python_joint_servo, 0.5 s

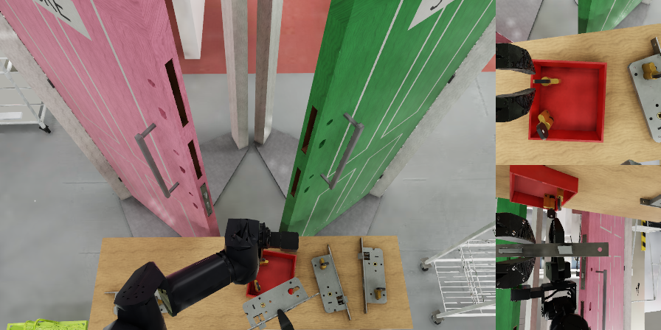R joints 6 -40 79 -100 49 51 -51, 255 -89 26, 93 37 -5, 3 6 100, 20. L joints -51 3 -82 -62 -15 50 -60, 429 -35 -66, -2 -9 -100, -99 15 1, 25. Camera 149 -3 1148, 44 -1 -90, -4 -100 0
right.servo_j([0.110, -0.705, 1.377, -1.738, 0.852, 0.889, -0.892])
right.gripper.move(0.020)
left.servo_j([-0.893, 0.054, -1.426, -1.079, -0.266, 0.871, -1.055])
left.gripper.move(0.025)

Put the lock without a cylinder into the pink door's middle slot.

right.servo_j([0.053, -0.786, 1.341, -1.904, 0.779, 0.785, -0.780])
right.gripper.move(0.000)
left.servo_j([-0.772, 0.516, -1.110, -1.794, -0.189, 1.048, -1.014])
left.gripper.move(0.030)
